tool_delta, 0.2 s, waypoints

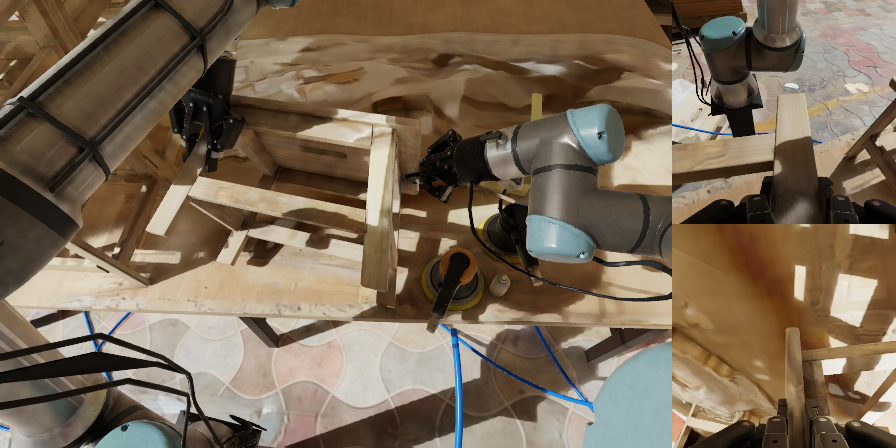R 84 576 465, -65 65 39, -30 26 -92, 17. L -276 457 426, -31 78 -54, -89 -4 45, 38. Camera 761, -9 84 53, 99 11 0

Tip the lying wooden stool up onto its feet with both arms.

R464483475514499482484 L525500501499478495462
